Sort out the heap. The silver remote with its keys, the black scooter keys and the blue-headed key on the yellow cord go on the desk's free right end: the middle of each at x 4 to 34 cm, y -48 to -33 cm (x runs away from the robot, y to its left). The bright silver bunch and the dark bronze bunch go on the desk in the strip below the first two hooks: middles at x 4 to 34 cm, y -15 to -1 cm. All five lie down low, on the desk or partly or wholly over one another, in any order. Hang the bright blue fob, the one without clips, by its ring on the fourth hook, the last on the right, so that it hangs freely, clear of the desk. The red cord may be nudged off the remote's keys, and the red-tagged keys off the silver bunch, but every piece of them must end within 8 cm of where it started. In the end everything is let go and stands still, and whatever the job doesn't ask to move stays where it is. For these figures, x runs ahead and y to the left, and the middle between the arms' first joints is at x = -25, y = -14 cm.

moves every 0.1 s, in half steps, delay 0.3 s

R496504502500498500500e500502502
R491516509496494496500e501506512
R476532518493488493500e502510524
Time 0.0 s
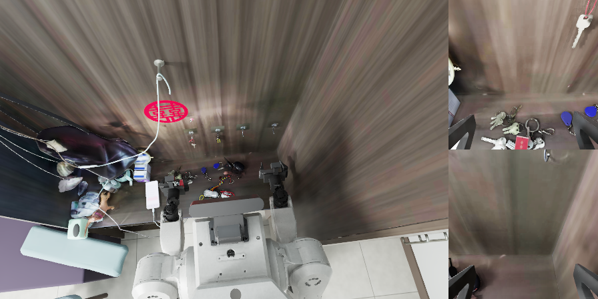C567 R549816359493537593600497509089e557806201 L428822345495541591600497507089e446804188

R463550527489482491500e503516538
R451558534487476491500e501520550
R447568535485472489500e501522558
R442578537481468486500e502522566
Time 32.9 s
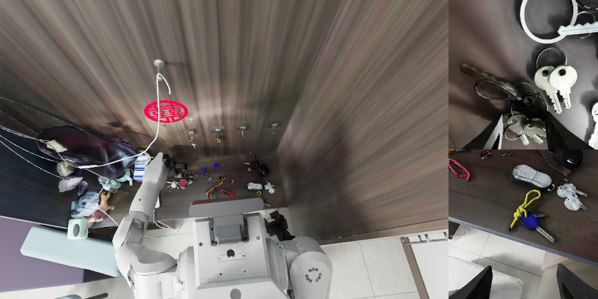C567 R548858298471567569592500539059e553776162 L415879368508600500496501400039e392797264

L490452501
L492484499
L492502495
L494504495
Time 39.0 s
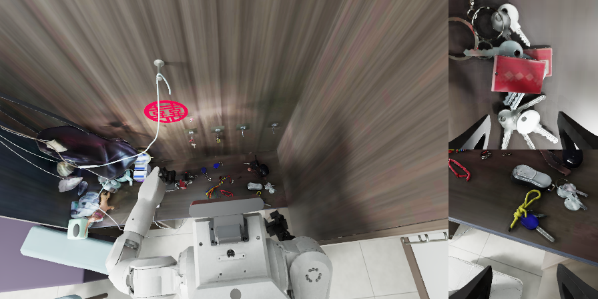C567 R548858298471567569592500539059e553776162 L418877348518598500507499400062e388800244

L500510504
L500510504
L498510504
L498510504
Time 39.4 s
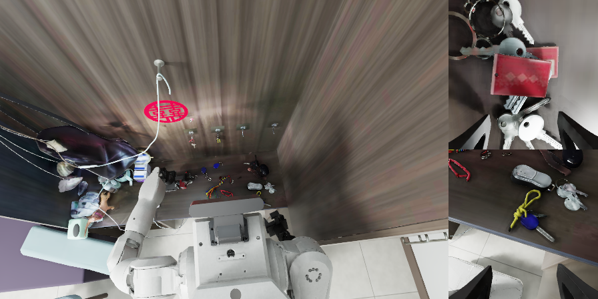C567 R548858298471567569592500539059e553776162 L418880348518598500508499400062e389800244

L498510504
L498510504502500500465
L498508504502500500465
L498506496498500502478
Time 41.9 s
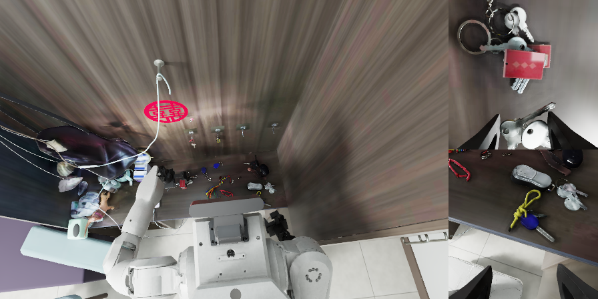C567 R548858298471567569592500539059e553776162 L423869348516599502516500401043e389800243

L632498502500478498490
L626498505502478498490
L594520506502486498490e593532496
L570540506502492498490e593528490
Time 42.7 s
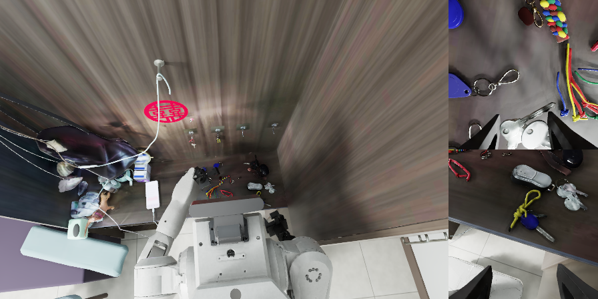C567 R548858298471567569592500539059e553776162 L466876348516598507539500408043e418812243

L497506506e533506491
L508500503
L517502491
L502500498
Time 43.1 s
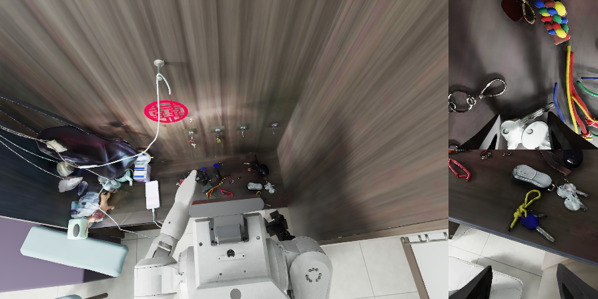C567 R548858298471567569592500539059e553776162 L462879349514599508541502409043e422813242

hold
hold
hold
hold
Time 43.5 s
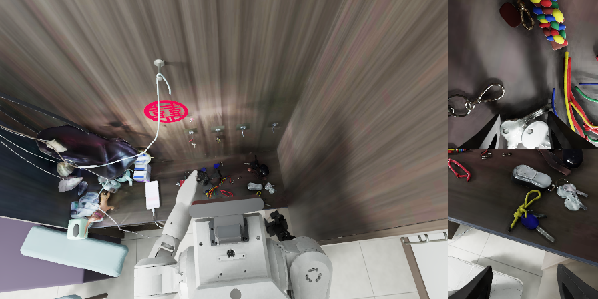C567 R548858298471567569592500539059e553776162 L465880348516599507539500408043e424813241

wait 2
L500500500500500500514
L500500498498500500514
L500474502498500500512
L501448506e512502499
L514434547509500487500e533504511
L526436587519500472500
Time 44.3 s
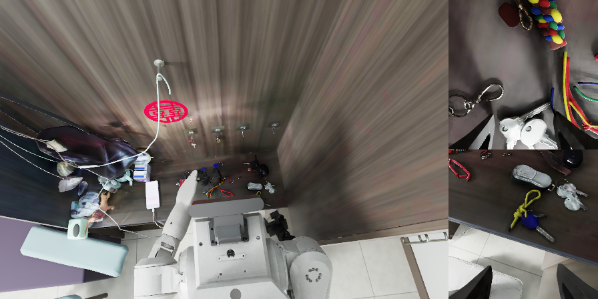C567 R548858298471567569592500539059e553776162 L466877346517599504539498408055e426814242

L551464605522502458493
L549484619524502456493
L538498596517500465500
L530498567510502475500
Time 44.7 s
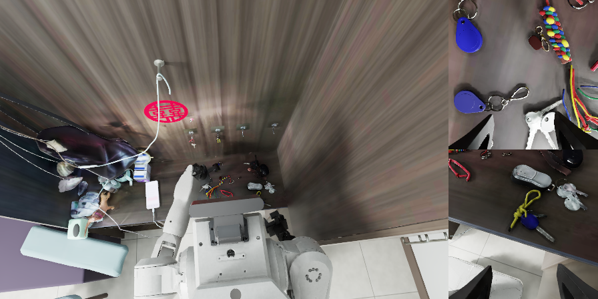C567 R548858298471567569592500539059e553776162 L469867360533593514538501407053e430814246

L521496532505502486500
L507500513
hold
hold
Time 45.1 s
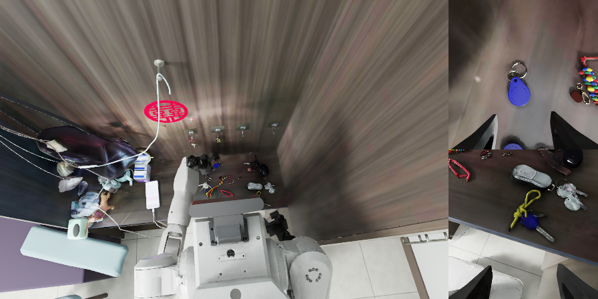C567 R548858298471567569592500539059e553776162 L474867374550584522537502407049e437813254

hold
L508516505
L517532510
L525542510500502500500
L529536515502504500500
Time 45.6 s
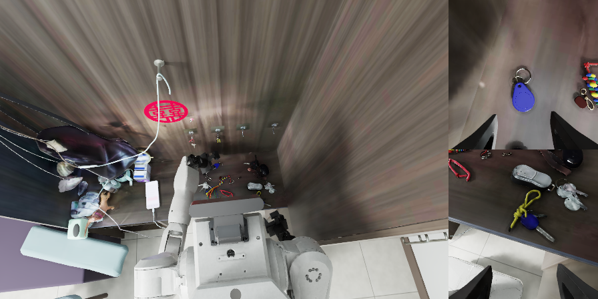C567 R548858298471567569592500539059e553776162 L475869375550584523538502408049e439813255

L519528512
L507522507
L502516502
L502514502
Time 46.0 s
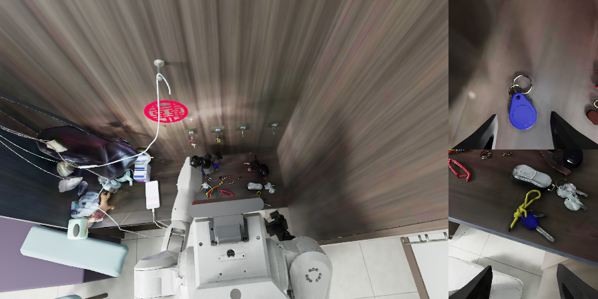C567 R548858298471567569592500539059e553776162 L479876377550584522537503407049e441813257

L502512502e489498507
L502510504e489498509
L502508502
L494510503
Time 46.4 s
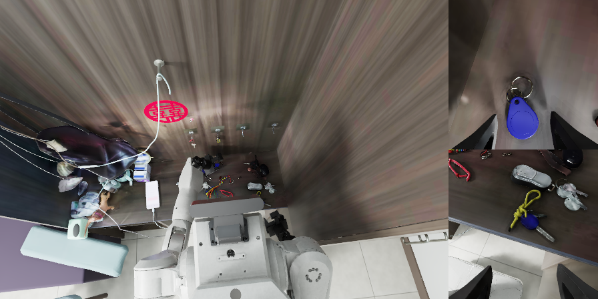C567 R548858298471567569592500539059e553776162 L480879377550583522537503407049e442812258

L496510504
L498510504
L498508502
L496508500
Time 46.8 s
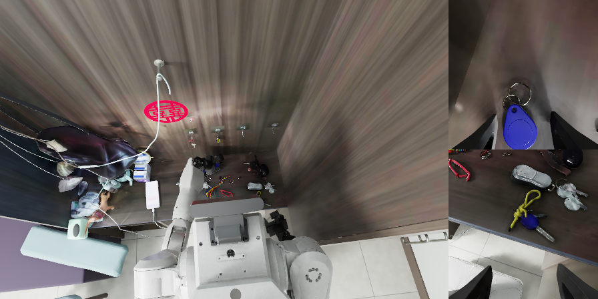C567 R548858298471567569592500539059e553776162 L480880377551583522536503407048e441812259

L496508500
L496508500
L496506500
L496508498
L498508500
L498506500
L492500499
L488494497
L488496497
L488502497
L492512495
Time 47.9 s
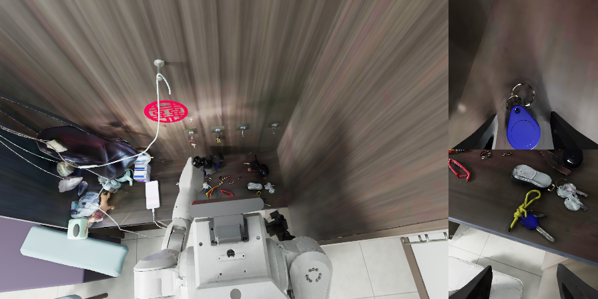C567 R548858298471567569592500539059e553776162 L479879378551583523536504407048e441812259

L497518494
L499514494498500500464
L498506498498500500464
L499506494498500502478
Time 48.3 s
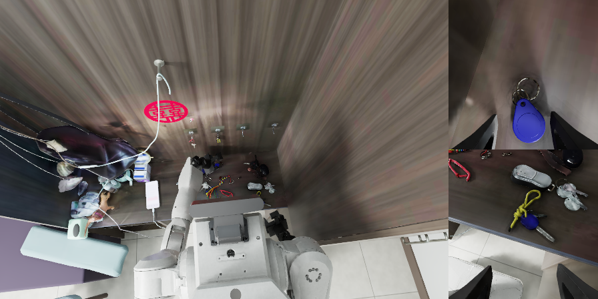C567 R548858298471567569592500539059e553776162 L478880377550583523536504407048e440812259

L501506494498502502485
L501506494498500500485
L501506494498500500485
L503490488
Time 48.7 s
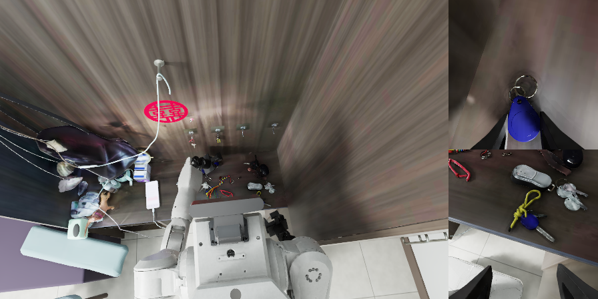C567 R548857298471567569592500539059e553776162 L478880378550583524537505407029e440812259

L506474480
L509454471
L511444467
L512440461
L514442457
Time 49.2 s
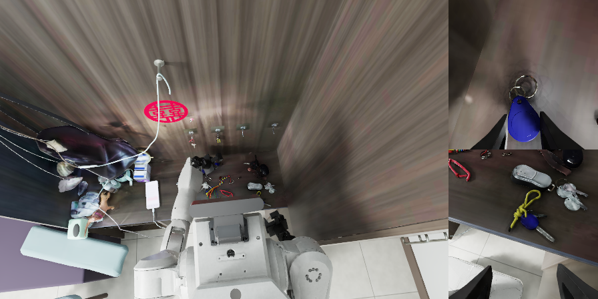C567 R548857298471567569592500539059e553776162 L479873375550583523537504407029e439813255

L509470471
L501494486e487500491
L497506494e488500501
L494504497
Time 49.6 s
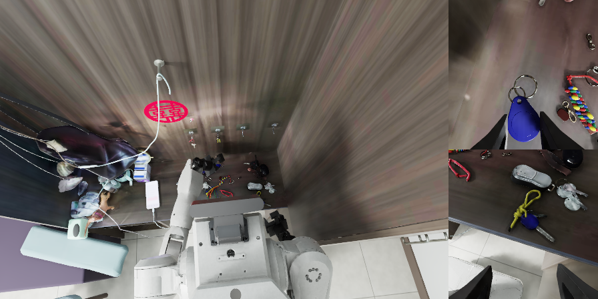C567 R548857298471567569592500539059e553776162 L482864369551583523536504407029e438814250

hold
hold
hold
L504498502e500500502
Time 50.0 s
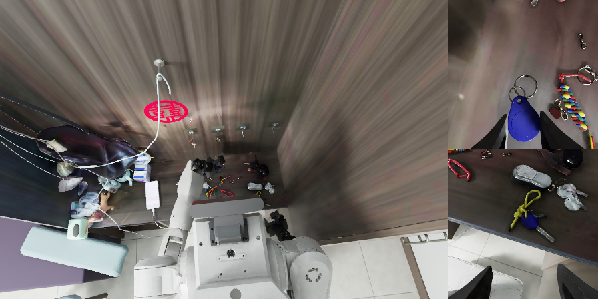C567 R548857298471567569592500539059e553776162 L481865368550584523536504407029e437814249

L517496510506502497490e502500504
L536490521514504495490e503500506
L560482527521506492490e507500507
L577470535525506486490e509498511
L591458542532504483490e511498513
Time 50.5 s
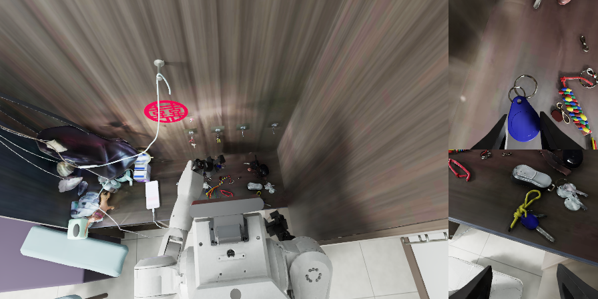C567 R548857298471567569592500539059e553776162 L486864370552581527536508407029e437814249

L605448544536504479490e513498515
L617436541536504475490e517498516
L621426539539500471490e518498518
L619414537539496467490e516498518
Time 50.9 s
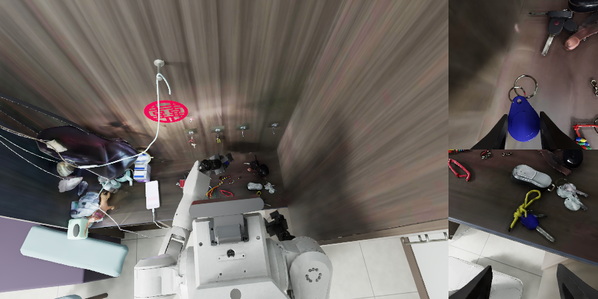C567 R548857298471567569592500539059e553776162 L504856378562566543536525410029e439814251

L618408527537494463490e516498518
L608402522534490459490e518496518
L597402515530488457490e518496518
L583402510526486454490e516496518
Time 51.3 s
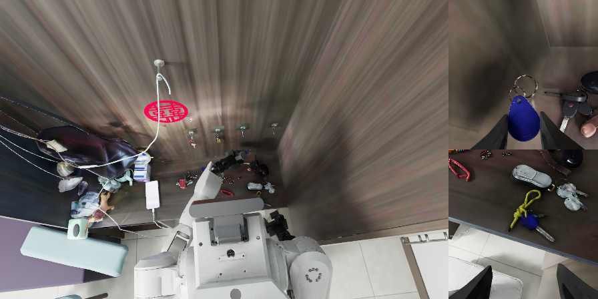C567 R548857298471567569592500539059e553776162 L525842384571539558545538419029e441813253

L570406504522484456490e516496518
L554414501518480455490e514496517
L542424498512480457490e515496515
L531440495508482461490e513496515
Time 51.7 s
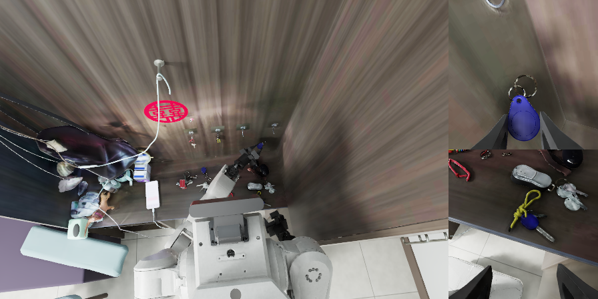C567 R548857298471567569592500539059e553776162 L543820386569500572569532435029e445813256

L519450494505480464490e511496513
L510460495501482466490e511496513
L509472495499486472490e509498511
L502480496500488478490e507498509
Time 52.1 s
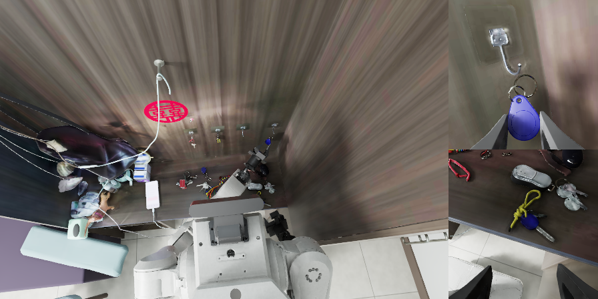C567 R548857298471567569592500539059e553776162 L548810385556480580583516446029e447812258

L500484498499490484490e505498509
L500490500499494490490e504498504
L502494500e504498504
L504494500
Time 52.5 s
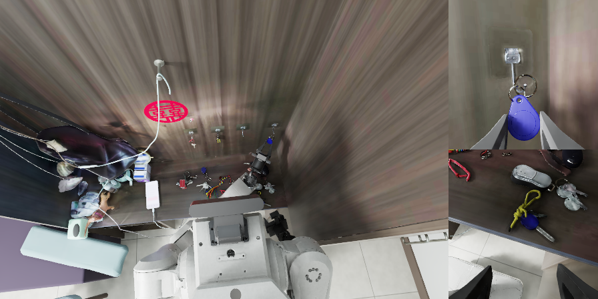C567 R548857298471567569592500539059e553776162 L548807383544473585589500454029e448812259

L502496500
L502496500
L502494500
L502494500
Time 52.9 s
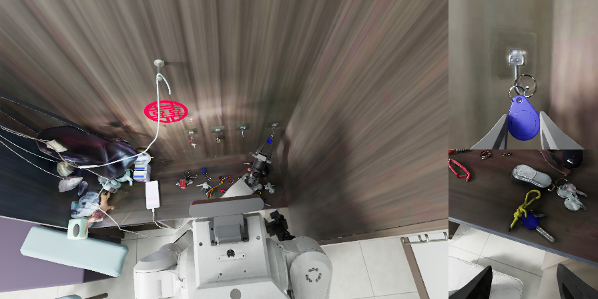C567 R548857298471567569592500539059e553776162 L549806383543472586589499455029e449812260

L502496500
L502496500
L502494500
L502494500
L502496500
L502496500
L502496500
L502494500
L502494500
L502496500
L502496500
L502496500
L502496500
L502494500
L502496500
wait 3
L507504515
L512512527
L513514531
L516508528
L512506523e507490531
L510504521e503490532
L508502519
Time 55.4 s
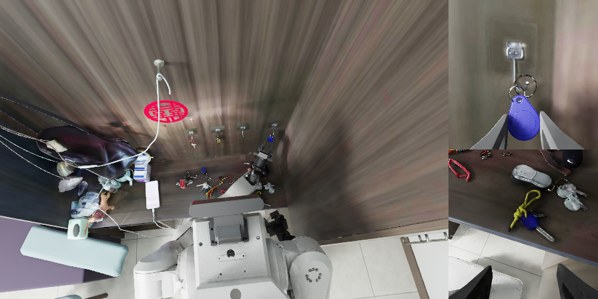C567 R548857298471567569592500539059e553776162 L551809389543472586589498455029e452810264

L502508520
L500512520
L501512512
L501516506e494494518
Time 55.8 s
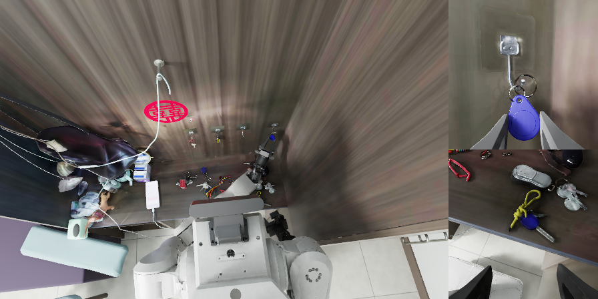C567 R548857298471567569592500539059e553776162 L553811391543473586589499455029e453809268

L500520504e492494519
L502512504
L500510502
L502512498
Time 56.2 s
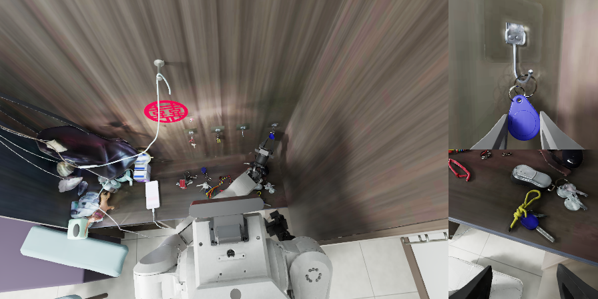C567 R548857298471567569592500539059e553776162 L553812393542471586590496456029e454808270

L502512496
L502512498
L502512498
L502512498
L502512496
L502512496
L502510498
L502510498
L502510498
L502512496
L502510498
L502510498
L500510498
L500510498
L502510498
L502508498
L502508498
L502508498
L502508498
L502508498
L502508498
L500508496
L498508496
L498508498500500500517
L498506498500500500517
L498504498500500500514
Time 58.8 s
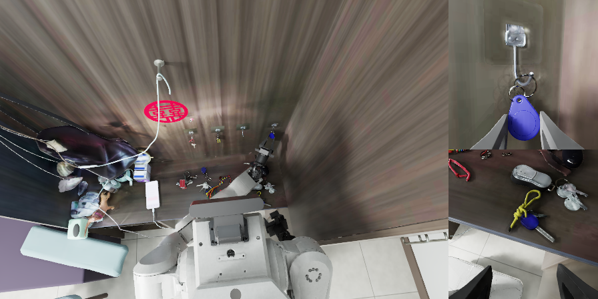C567 R548857298471567569592500539059e553776162 L553812393543471586589498455030e453808272

L494492499
L496488500
L496488502
L496488502
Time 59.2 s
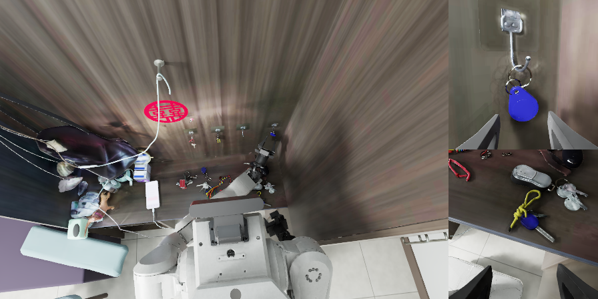C567 R548857298471567569592500539059e553776162 L553815393544473586589500454044e453808272

L489490487
L482492472
L472498455
L467506447e451514467
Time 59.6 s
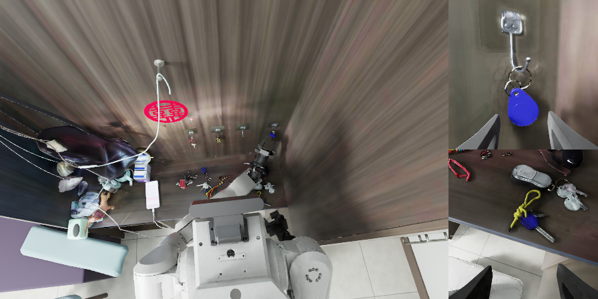C567 R548857298471567569592500539059e553776162 L553815393544473586589499454044e452808271

L460508434e443516459
L454504430
L455500442502496496500
L466504453
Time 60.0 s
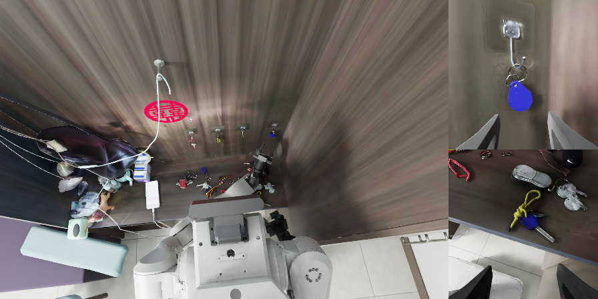C567 R548857298471567569592500539059e553776162 L549816380545472585588500453044e444811264

L480498476
L489492493
L496484502503498494500
L496484502503498494500
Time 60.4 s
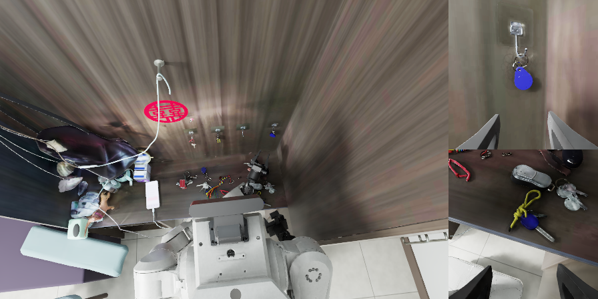C567 R548857298471567569592500539059e553776162 L543819373544473586589500454044e437812258

L496484502503498494500
L496484502
L496484504
L496484504
L498488502
L498490502
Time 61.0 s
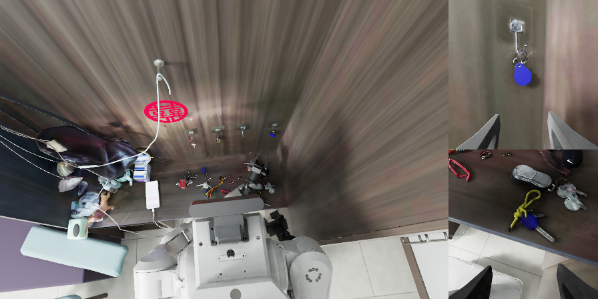C567 R548857298471567569592500539059e553776162 L543819372544473586589500454044e437812257

L496490502
L498492502
L498494502
L498494504
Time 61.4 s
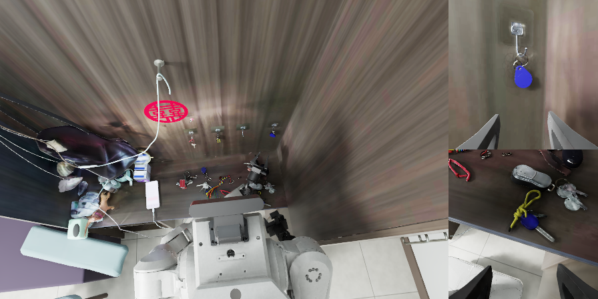C567 R548857298471567569592500539059e553776162 L543818372544472586589499454044e437813257

L498494504
L498494502
L496494502
L496494502
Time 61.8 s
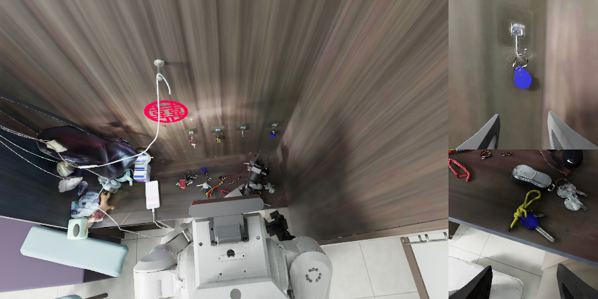C567 R548857298471567569592500539059e553776162 L543818372544472586589499454044e437813257

L498496502
L498496502
hold
hold
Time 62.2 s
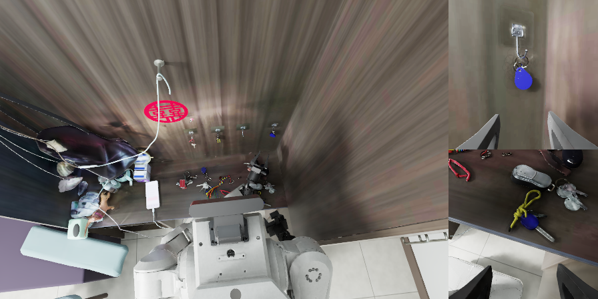C567 R548857298471567569592500539059e553776162 L543818372543472586589499455044e437813257

hold
hold
hold
hold
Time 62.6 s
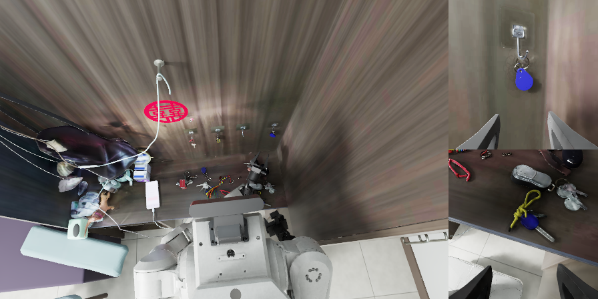C567 R548857298471567569592500539059e553776162 L543818372543472586589499455044e437812257

done
